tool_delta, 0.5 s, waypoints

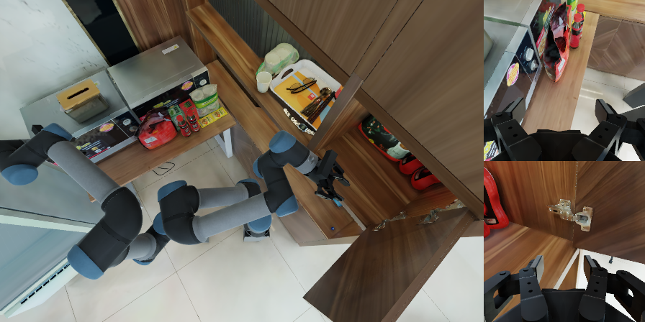R 344 754 190, 79 43 -44, -49 0 -87, 50. L -707 884 421, 41 79 46, 74 1 -67, 85. Camera 1312, 0 93 37, 100 0 0

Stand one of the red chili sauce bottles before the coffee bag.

R621366580546506479501 L500500500500500500500
